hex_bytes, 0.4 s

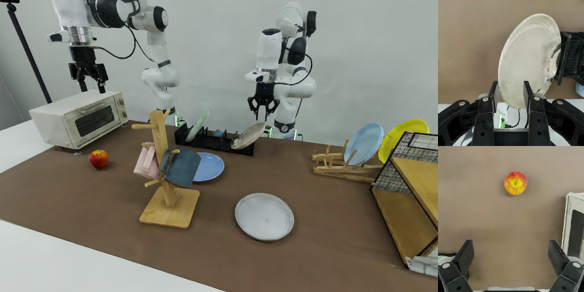R -481 221 781, 0 100 -6, -94 3 33, 88. L 193 359 862, 0 100 1, -96 -1 29, 36. Camera 529, 0 51 86, 100 0 0

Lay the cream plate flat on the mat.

8008008008008008000008057F77FB808805803996
